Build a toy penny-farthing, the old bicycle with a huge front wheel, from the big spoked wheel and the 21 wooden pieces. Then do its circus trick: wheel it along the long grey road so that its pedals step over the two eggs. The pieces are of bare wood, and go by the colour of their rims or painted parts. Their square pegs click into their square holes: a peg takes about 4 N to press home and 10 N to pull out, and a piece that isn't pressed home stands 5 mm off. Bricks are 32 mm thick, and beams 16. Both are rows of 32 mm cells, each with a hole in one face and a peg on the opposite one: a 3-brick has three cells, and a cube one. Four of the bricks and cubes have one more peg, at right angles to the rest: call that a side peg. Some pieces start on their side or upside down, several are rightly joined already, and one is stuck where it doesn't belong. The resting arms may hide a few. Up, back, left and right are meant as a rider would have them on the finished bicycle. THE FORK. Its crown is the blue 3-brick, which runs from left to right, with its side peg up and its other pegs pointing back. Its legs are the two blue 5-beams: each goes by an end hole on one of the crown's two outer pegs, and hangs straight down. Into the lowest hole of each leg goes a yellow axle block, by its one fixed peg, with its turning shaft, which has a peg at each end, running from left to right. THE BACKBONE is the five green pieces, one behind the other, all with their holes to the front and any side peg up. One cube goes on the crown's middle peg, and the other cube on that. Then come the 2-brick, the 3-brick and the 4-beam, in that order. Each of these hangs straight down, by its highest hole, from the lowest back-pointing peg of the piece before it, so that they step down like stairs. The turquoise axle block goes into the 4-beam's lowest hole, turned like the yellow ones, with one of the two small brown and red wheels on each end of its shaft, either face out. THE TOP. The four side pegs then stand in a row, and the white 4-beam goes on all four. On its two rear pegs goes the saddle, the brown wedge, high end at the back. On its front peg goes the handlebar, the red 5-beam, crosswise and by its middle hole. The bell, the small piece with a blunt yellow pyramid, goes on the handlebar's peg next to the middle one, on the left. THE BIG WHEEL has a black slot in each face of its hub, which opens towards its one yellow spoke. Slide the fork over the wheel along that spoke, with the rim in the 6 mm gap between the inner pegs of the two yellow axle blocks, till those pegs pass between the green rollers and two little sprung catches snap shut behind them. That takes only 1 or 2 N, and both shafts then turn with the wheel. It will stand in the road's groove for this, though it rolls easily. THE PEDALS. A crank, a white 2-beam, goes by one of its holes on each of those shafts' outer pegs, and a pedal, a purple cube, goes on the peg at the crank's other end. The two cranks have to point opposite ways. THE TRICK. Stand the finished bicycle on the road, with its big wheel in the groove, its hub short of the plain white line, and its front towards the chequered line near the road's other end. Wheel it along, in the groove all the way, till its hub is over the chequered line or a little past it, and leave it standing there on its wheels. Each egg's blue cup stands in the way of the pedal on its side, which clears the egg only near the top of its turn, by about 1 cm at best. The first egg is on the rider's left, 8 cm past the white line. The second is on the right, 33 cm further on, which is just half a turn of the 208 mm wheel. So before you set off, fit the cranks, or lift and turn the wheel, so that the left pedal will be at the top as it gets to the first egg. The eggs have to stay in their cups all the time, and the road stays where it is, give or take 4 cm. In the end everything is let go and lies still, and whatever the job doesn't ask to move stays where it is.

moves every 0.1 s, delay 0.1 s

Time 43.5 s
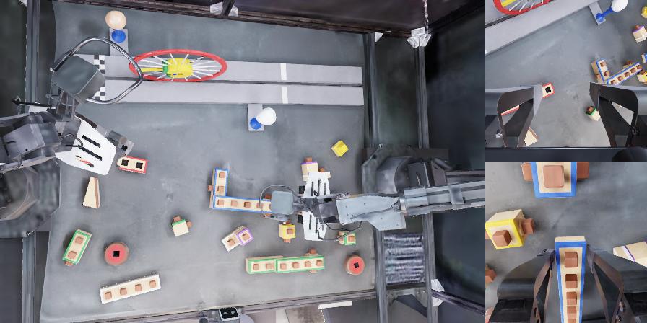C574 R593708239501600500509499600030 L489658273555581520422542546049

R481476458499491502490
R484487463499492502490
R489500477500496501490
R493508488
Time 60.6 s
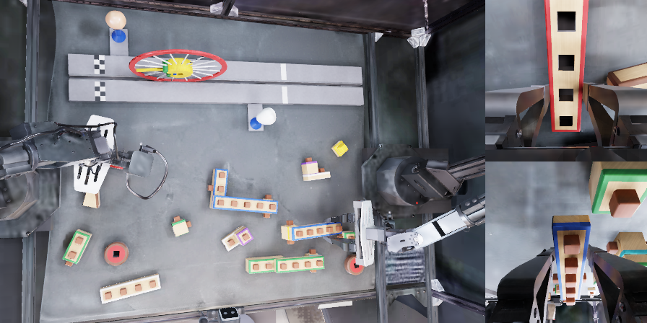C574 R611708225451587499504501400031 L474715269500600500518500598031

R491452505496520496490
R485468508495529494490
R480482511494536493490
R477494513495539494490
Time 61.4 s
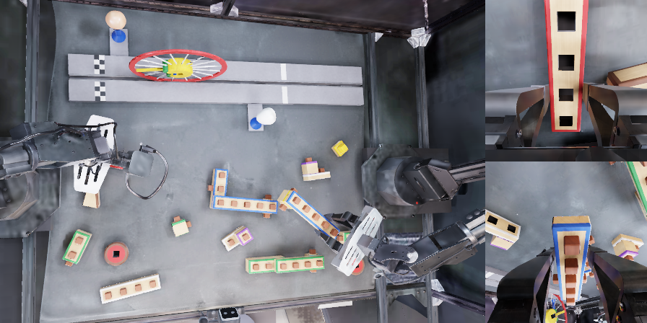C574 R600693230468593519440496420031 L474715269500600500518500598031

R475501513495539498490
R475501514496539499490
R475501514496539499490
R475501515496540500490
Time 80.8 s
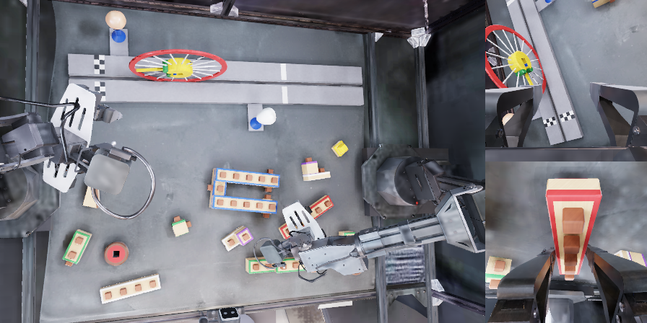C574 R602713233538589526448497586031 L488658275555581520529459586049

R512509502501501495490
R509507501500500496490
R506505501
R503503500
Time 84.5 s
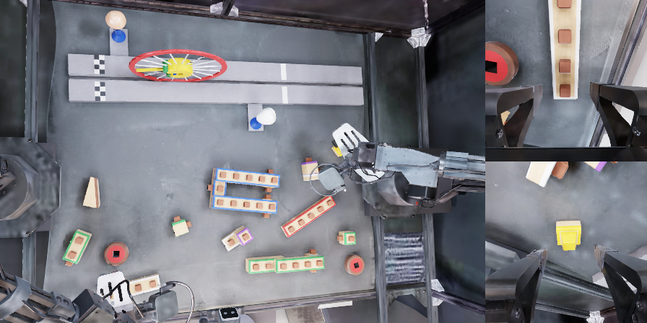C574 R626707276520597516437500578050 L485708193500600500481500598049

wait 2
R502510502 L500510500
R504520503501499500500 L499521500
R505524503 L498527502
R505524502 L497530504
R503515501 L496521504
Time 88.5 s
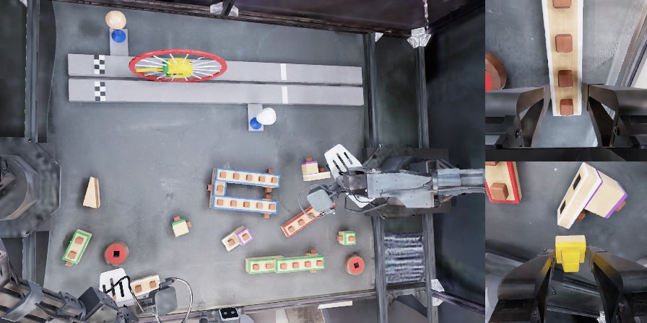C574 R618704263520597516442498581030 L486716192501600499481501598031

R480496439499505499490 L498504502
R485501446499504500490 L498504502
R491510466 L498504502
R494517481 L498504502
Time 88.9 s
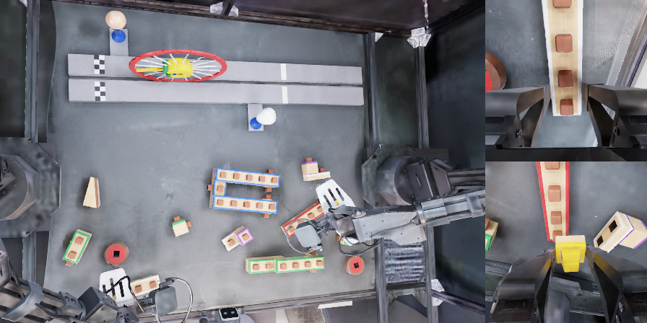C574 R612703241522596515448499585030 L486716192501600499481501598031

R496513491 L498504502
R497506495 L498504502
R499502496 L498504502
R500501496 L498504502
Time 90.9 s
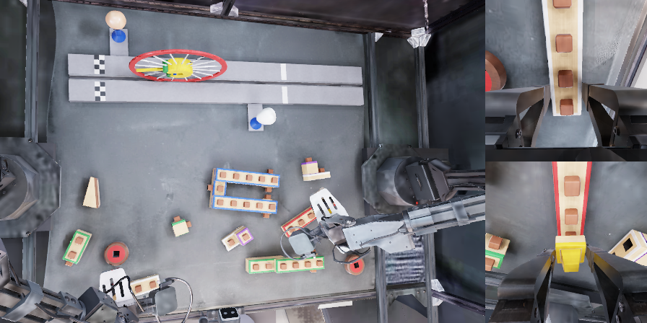C574 R611708237523596513449500586030 L486716192501600499481501598031

R498502500 L498504502
R499503501 L499503502
R499504501 L498504502
R500503501 L498504502
R501502501 L498504502
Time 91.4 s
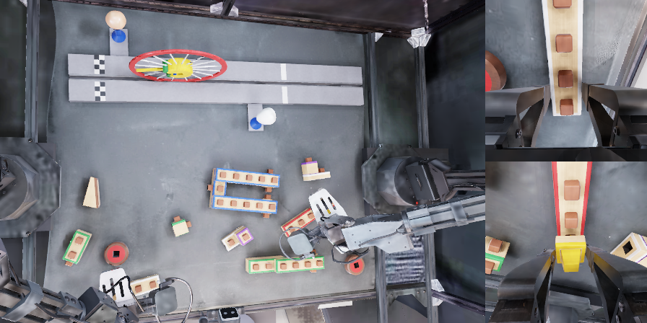C574 R611709237522597513449500586030 L486716192501600499481501598031

R501502501 L498504502
R501502501 L498504502
R501502501 L498504502
R501502501 L498504502
R501502501 L498504502
R501502501 L498504502
R501502501 L498504502
R501502501 L498504502
R501502501 L499503502
R501502501 L498504502
R501502501 L498504502
R501505501 L498504502
R501509501 L498504502
R501513501 L498504502
R501515501 L498504502
R501513500 L499503502
R503510502 L498504502
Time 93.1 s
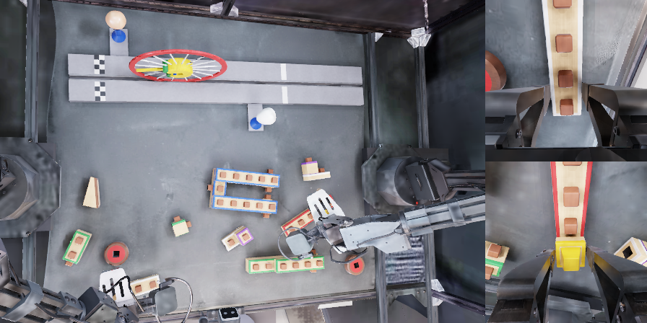C574 R610711236521597512449500586031 L486716192501600499481501598031

R504507502 L498504502
R504506502 L498504502
R504500502 L498504502
R503494503 L498504502
R504495503 L498504502
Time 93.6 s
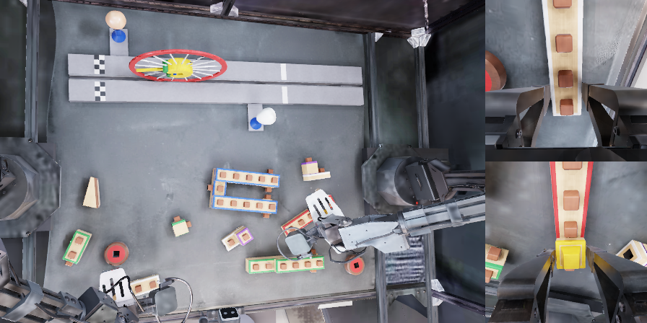C574 R609711236521597512449500586030 L486716192501600499481501598031

R504497503 L498504502
R502497502 L498504502
R501497502 L498504502
R501497502 L498504502
R501498501 L498504502
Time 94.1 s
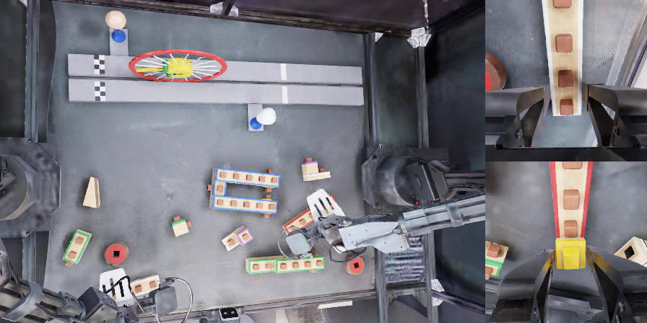C574 R610711237522597513449500586030 L486716192501600499481501598031

R501498501 L498504502
L498504502
L498504502
L498504502
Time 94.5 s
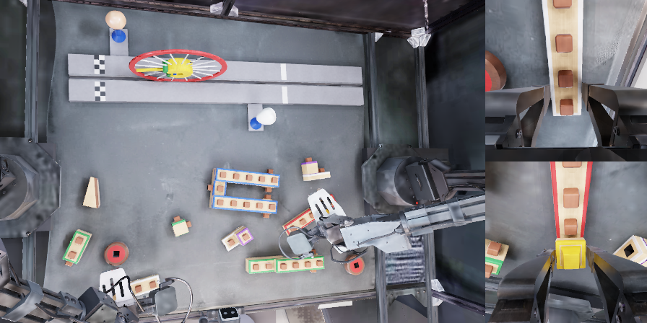C574 R611710237522597513449500586030 L486716192501600499481501598031

L499503502
L498504502
L498504502
R500504500498500503490 L498504502
R500507500496500506490 L498504502
R500508499494500509490 L498504502
R501509499494501509490 L498504502
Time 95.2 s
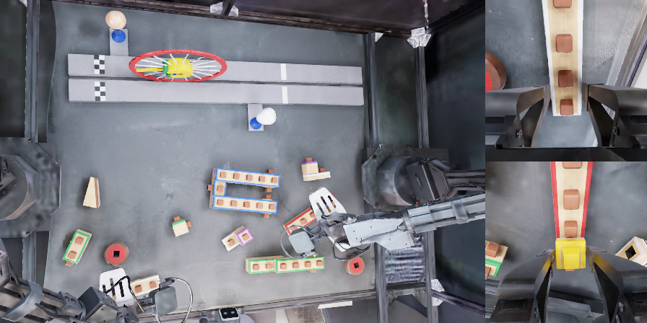C574 R611711237518598510449501586030 L486716192501600499481501598031

R500509499496501505490 L498504502
R500508499 L498504502
R500507499 L498504502
R500506499 L498504502
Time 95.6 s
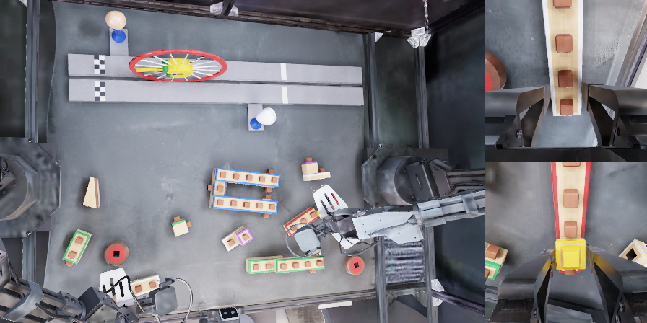C574 R611711237512599506449501586030 L486716192501600499481501598031

R500500499 L498504502
R500493500501500500490 L499503502
R500495500 L498504502
R499496500 L498504502
R498498499 L498504502
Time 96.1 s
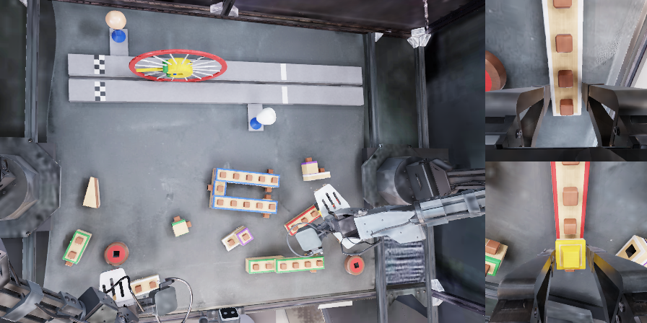C574 R612710237512599506449501586030 L486716192501600499481501598031

R498499498 L498504502
R497499498 L498504502
R498499498 L498504502
R497499499 L498504502
R498500499 L498504502
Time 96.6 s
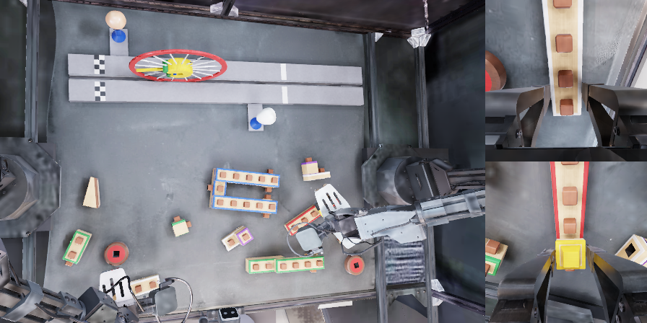C574 R612710237512599506449501586030 L486716192501600499481501598031

R498500499 L498504502
L498504502
L498504502
L499503502
L498504502
L498504502
R501494499 L498504502
R501487499 L498504502
R501488499 L498504502
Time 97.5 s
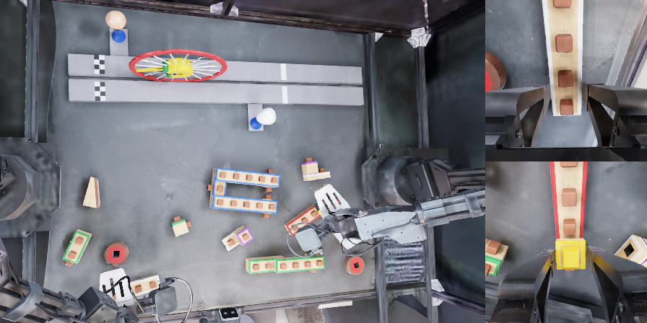C574 R611709237512599506449501586030 L486716192501600499481501598031

R500493500 L498504502
R499497500 L498504502
R499498500 L498504502
R498498499 L498504502
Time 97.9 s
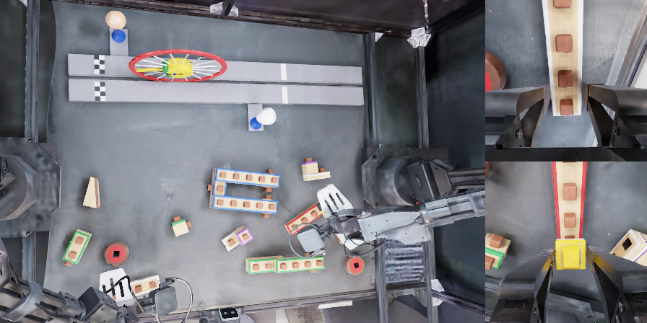C574 R611707237513599507449501586030 L486716192501600499481501598031

R499498500 L498504502
L498504502
L498504502
L498504502
L498504502
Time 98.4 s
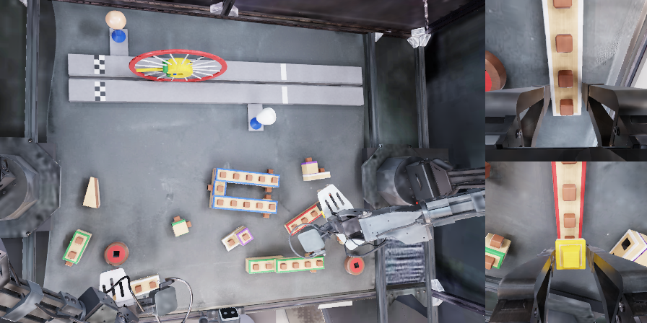C574 R611707237512599506449500586030 L486716192501600499481501598031

L499503502
L498504502
L498504502
R500490500497500502490 L498504502
R501481500495500504490 L498504502
R501484501489500514490 L498504502
R502491502485501523490 L498503502
R502502503485502526490 L498504502
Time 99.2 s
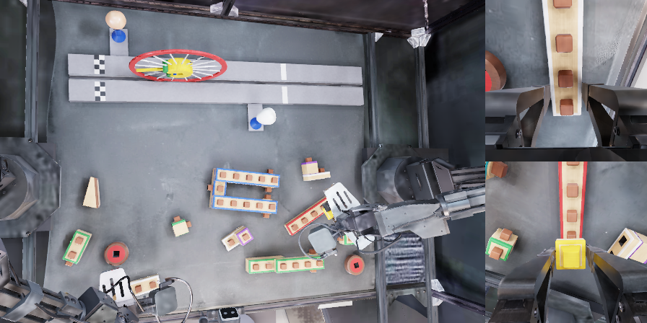C574 R611701237500600497447503585030 L486716192501600499481501598031

R502510504488503524490 L498504502
R502519504493503514490 L498504502
R502524503497503506490 L498504502
R503519502 L498504502
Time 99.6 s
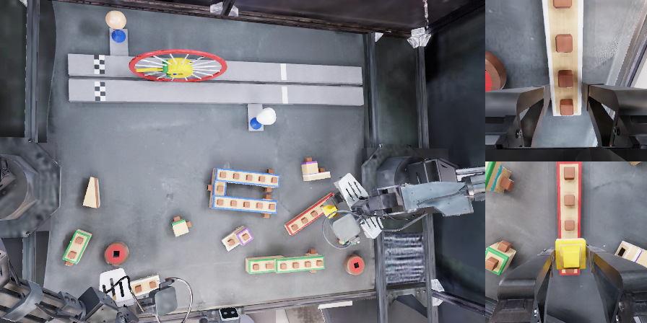C574 R611703237476596483448501585030 L486716192501600499481501598031

R504512502 L498504502
R504508502 L498504502
R504507502 L498503502
R504507502 L499503502
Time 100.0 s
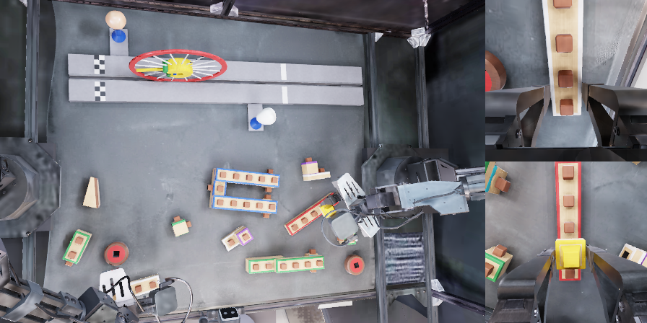C574 R611706237473595483448501586030 L486716192501600499481501598031

R504506502 L498504502
R503504502 L498504502
R502503501 L498504502
L498504502
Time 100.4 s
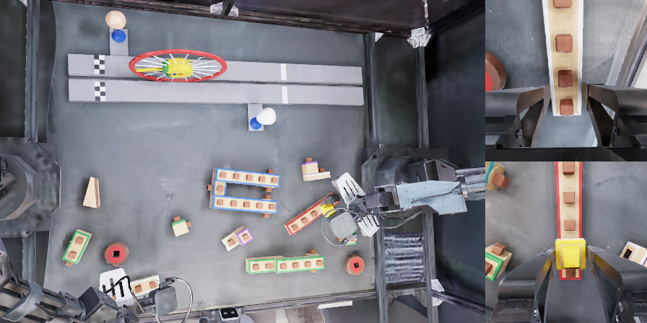C574 R612707237474595483449502586030 L486716192501600499481501598031

L498503502
L498504502
L498504502
L498504502
R501502501 L498504502
R502504501 L498504502
R501504501 L499503502
L498504502
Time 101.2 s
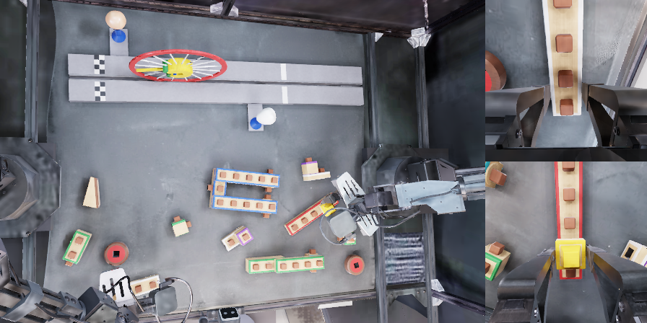C574 R612708238475595483449502586030 L486716192501600499481501598031

L498504502
L498504502
R500501500 L498504502
R500503500 L498504502
R501504500 L498504502
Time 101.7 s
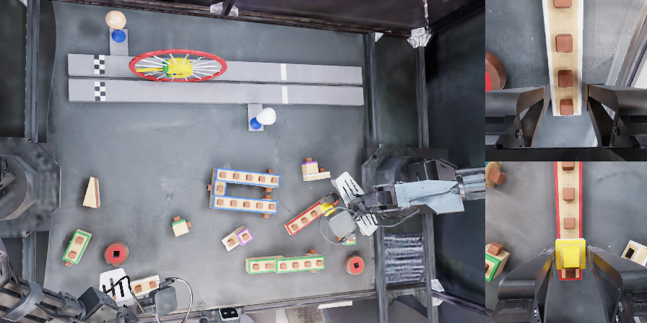C574 R612709238475595483449502586030 L486716192501600499481501598031

R501504500 L498504502
R500503499 L498504502
L498504502
L498503502
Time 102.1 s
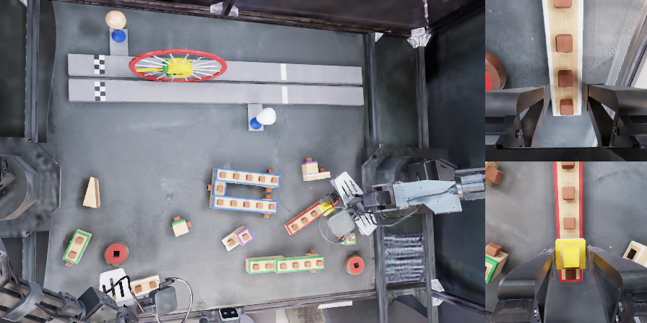C574 R612710238475595483449502586030 L486716192501600499481501598031

L498504502
L498504502
L498504502
L498504502
L498504502
L498503502
L498504502
L498504502
L498504502
L498503502
L498504502
L498504502
L498504502
R502504501 L498504502
R503507501501499499490 L498504502
R505510501 L498503502
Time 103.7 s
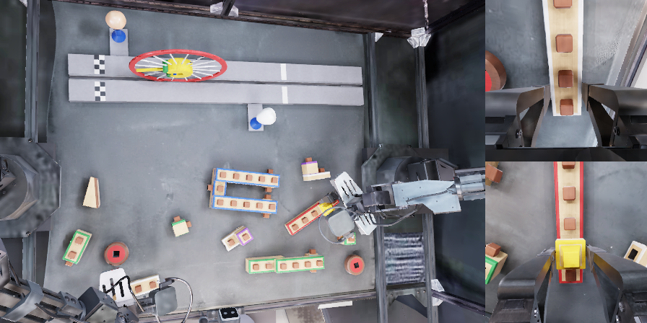C574 R613711238475595483449502586030 L486716192501600499481501598031

R506511502501499498490 L498504502
R504509501 L498503502
R500500500500500500490 L498503502
R500500500 L498504502
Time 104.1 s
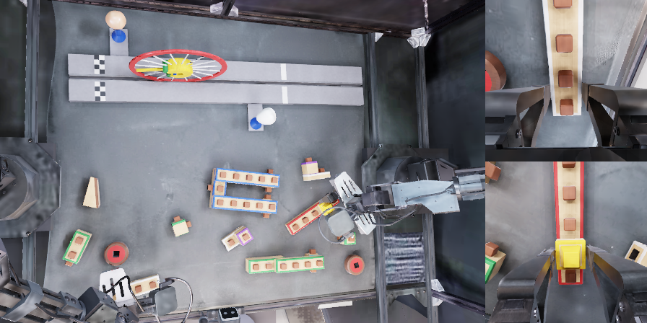C574 R613711238475595483449501586030 L486716192501600499481501598031

L498504502
L498503502
R501498500 L498503502
R501496500 L498504502
R502496500 L498504502
R500497500 L498503502
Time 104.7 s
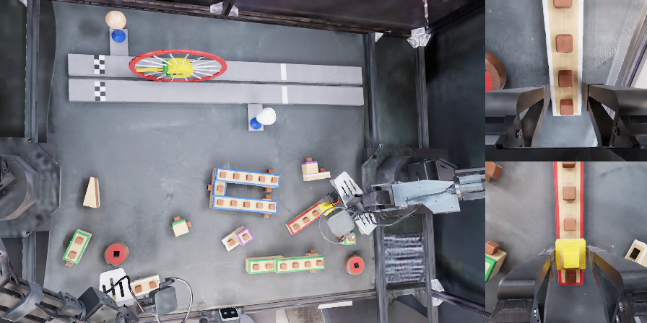C574 R613711238475595483448502586030 L486716192501600499481501598031

R499498500 L498503502
R498498500 L498504502
R498498500 L498504502
R498498500 L498504502
R498498500 L498503502
R498498500 L498503502
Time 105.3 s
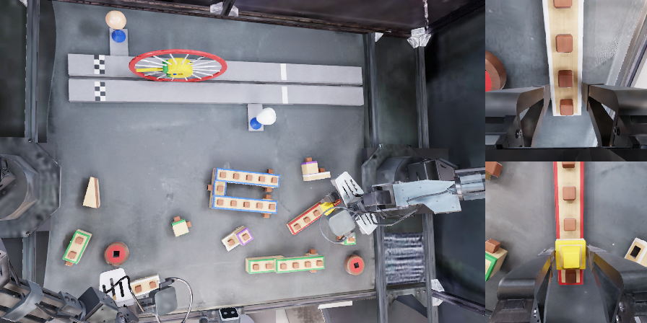C574 R614711238476596483449502586030 L486716192501600499481501598031

R498498500 L498504502
R498498500 L498504502
L498504503
L498503502
L498504502
L498504502
L498503502
L498504502
R500500500499499502490 L498504502
R500500500498499504490 L498503502
R501501501497500505490 L498503502
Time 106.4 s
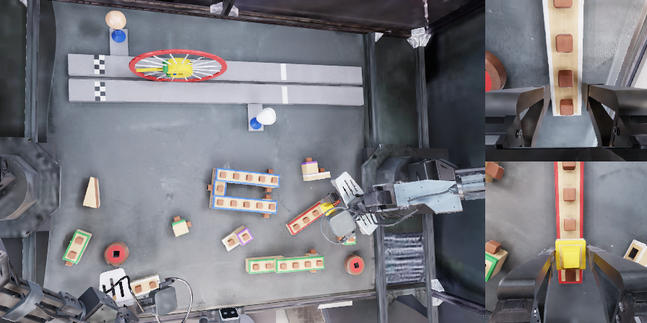C574 R613710238474595482448501585030 L486716192501600499481501598031

R504502502497500504490 L498504502
R504503502498501502490 L498504502
R504504502 L498503502
R505505502 L498504502
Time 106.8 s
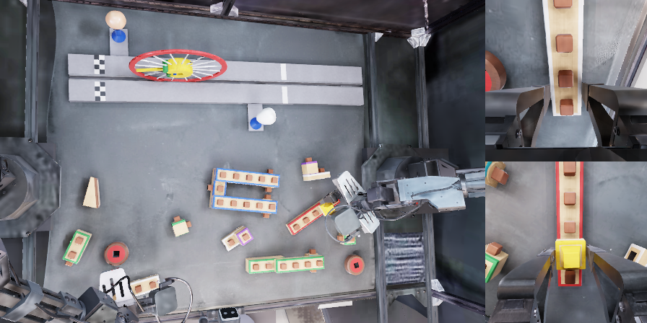C574 R612709238469593479447501585030 L486716192501600499481501598031

R508508502 L498504502
R508509503500500498490 L498503502
R509510503501499497490 L498503502
R510511503501500496490 L498504502
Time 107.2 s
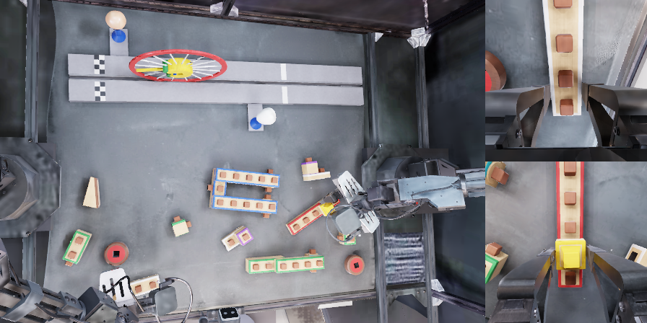C574 R612710238468592479447501585030 L486716192501600499481501598031

R511513503501500495490 L498504502
R511512503501500495490 L498504502
R511511503501500496490 L498504502
R511510503501499496490 L498504502
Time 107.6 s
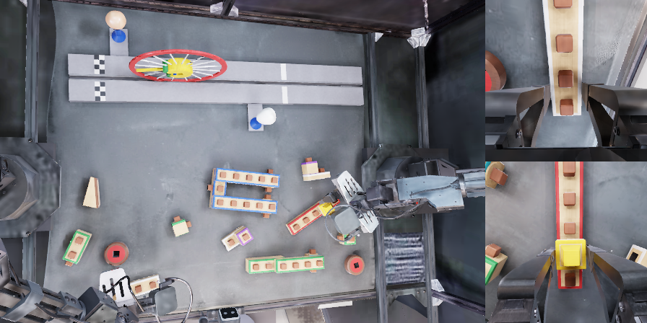C574 R612710238468592479447501585030 L486716192501600499481501598031

R512511503501499496490 L498504502
R507504502501500497490 L498504502
R503498501500501499490 L498504502
R504500502 L498504502
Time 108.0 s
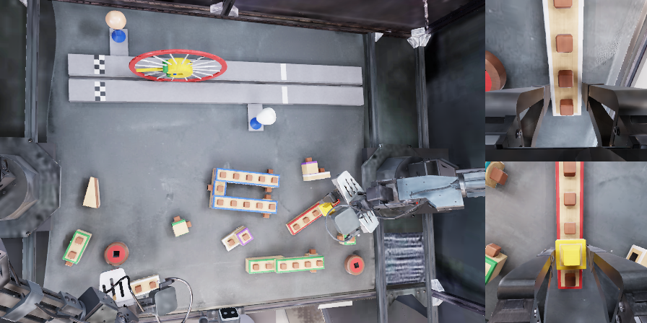C574 R612710238468592479447501585030 L486716192501600499481501598031

R502500501 L498504502
R502501501 L498504502
R502502502 L498504502
R502502501 L498504502
L498504502
R501501501 L498504502
R501501501 L498504502
L498504502
L498504502
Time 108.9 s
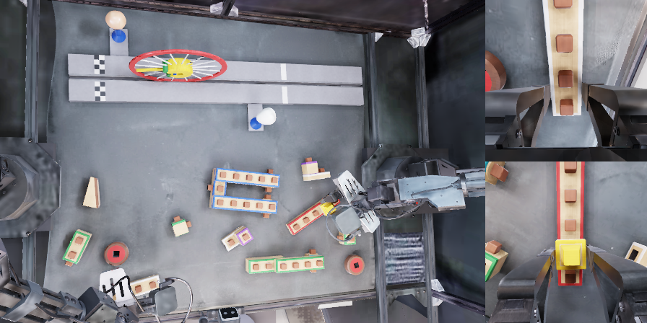C574 R613710238469593479447501585030 L486716192501600499481501598031

L498504502
R502501500 L498504502
R502501500 L498504502
L498504502
L498504502
L498504502
R500502500 L498504502
R501503500 L498504502
R501503500500500500514 L498504502
R500501500500500499512 L498504502
R500500500500500500510 L498504502
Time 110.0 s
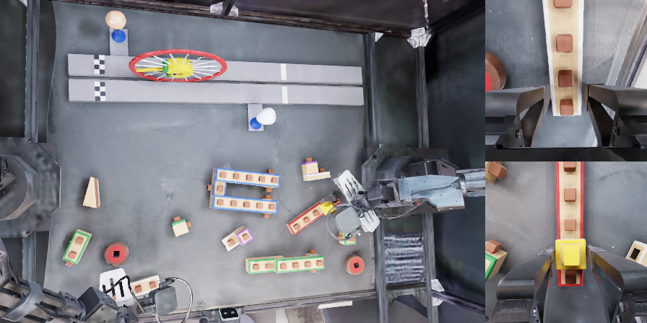C574 R613711238469593479447501585036 L486716192501600499481501598031

L498504502
R500500500502500497500 L498504502
R500501500503500494500 L498504502
R500500499506499489500 L498504502
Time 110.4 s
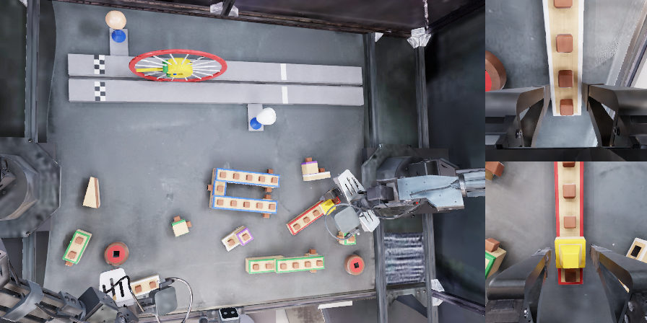C574 R614711239471594481449502586041 L486716192501600499481501598031

R500500498509498485500 L498504502
R499499499511498484500 L498504502
R499499500511498485500 L498504502
R498498500509498488500 L498504502
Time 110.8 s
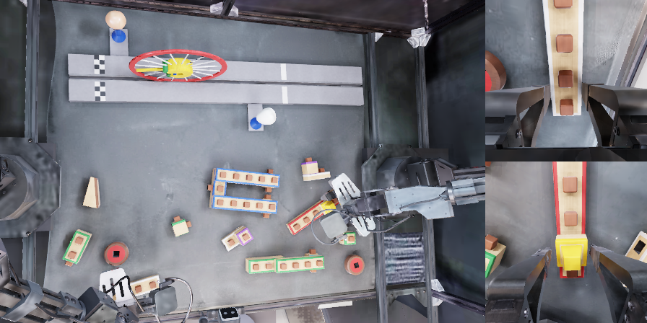C574 R615712239489599491450502586041 L486716192501600499481501598031

R498498500507499490500 L498504502
R497497499504499495500 L498504502
R496497498 L498504502
R496497498 L498504502
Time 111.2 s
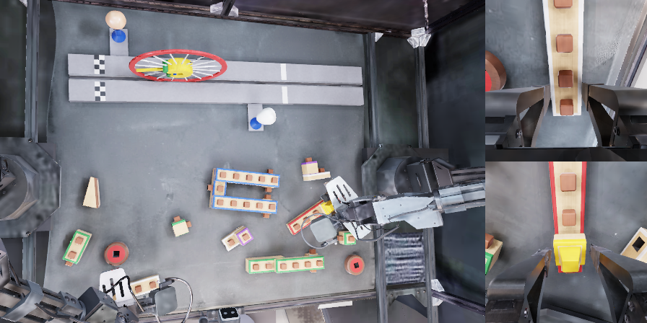C574 R616712240500600499450501586041 L486716192501600499481501598031

R496497497 L498504502
R497498497 L498504502
R497498497 L498504502
R497498498 L498504502
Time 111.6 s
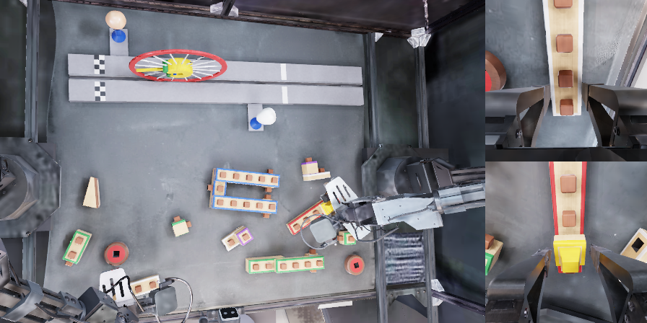C574 R615712239500600499449501586041 L486716192501600499481501598031

R498498499 L498504502
L498504502
L498504502
L498504502
L498504502
L498504502
R500500500500500500460 L498504502
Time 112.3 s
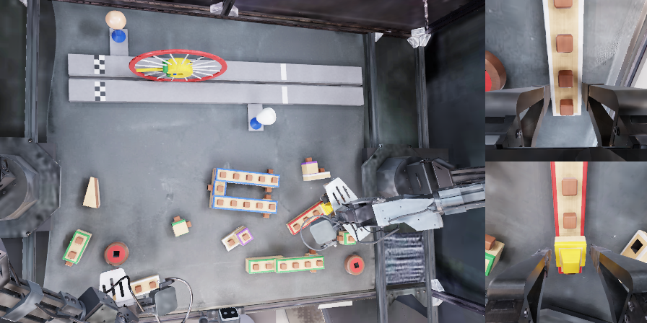C574 R615712239499600499449501586041 L486716192501600499481501598031

R500500500500500500460 L498504502
R500500500500500500471 L498504502
R500500500500500500471 L498504502
R500500500500500500471 L498504502
L498504502
L498504502
L498504502
L498504502
L498504502
L498504502
L498504502
L498504502
L498504502
L498504502
L498504502
L498504502
L498504502
R499500500501500498490 L498504502
R499500500502499496490 L498504502
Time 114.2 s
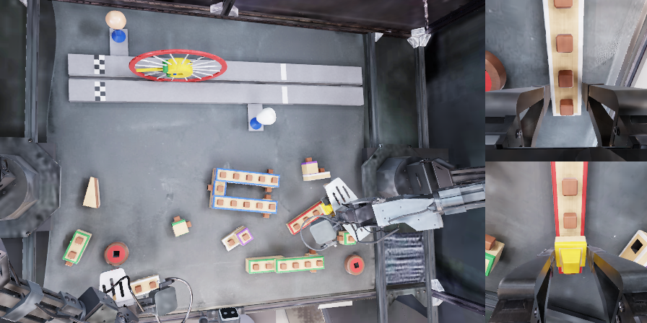C574 R615712239500600499449501586030 L486716192501600499481501598031

R500500500503499494490 L498504502
R500500500504500493490 L498504502
R499500500503500495490 L498504502
L498504502
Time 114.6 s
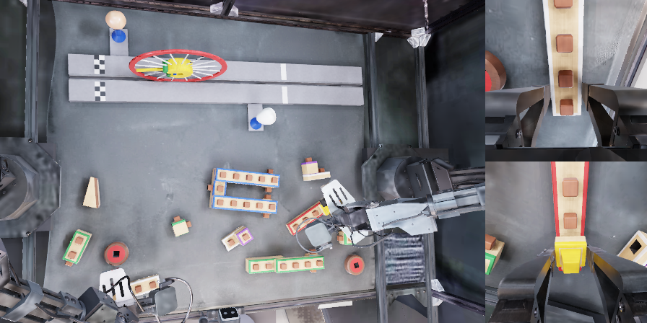C574 R614711239506600503448501585030 L486716192501600499481501598031

R501502501 L498504502
R502504501 L498504502
R502505501 L498504502
R504506502500501498490 L498504502
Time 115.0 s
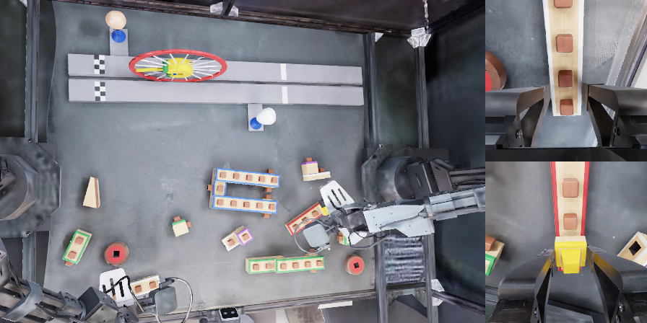C574 R614712239507600503448501585030 L486716192501600499481501598031

R506507502 L498504502
R506507502 L498504502
R506506502 L498504502
R506505502 L498504502
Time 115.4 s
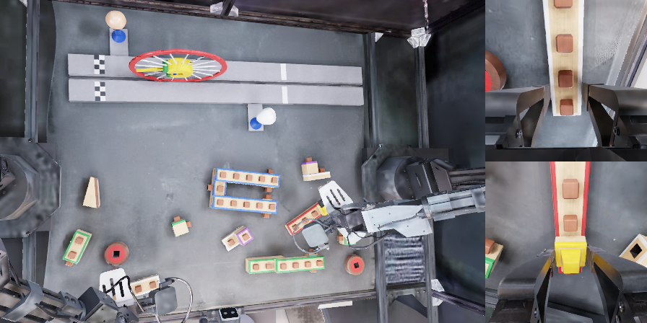C574 R614713239507600503448501585030 L486716192501600499481501598031

R506504503 L498504502
R506504503 L498504502
R504499502 L498504502
R500492501500500500490 L498504502
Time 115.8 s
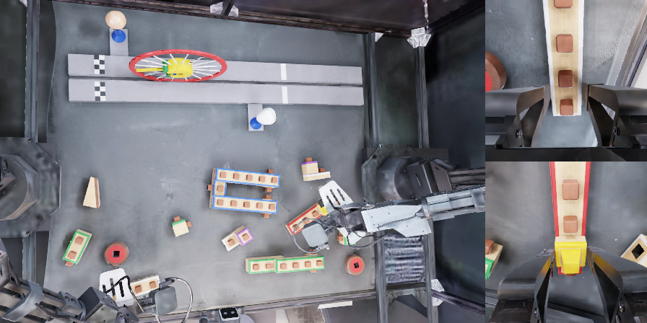C574 R614713239507600503448501585030 L486716192501600499481501598031

R500493501 L498504502
R497494500 L498504502
R496495500 L498504502
R495496500 L498504502
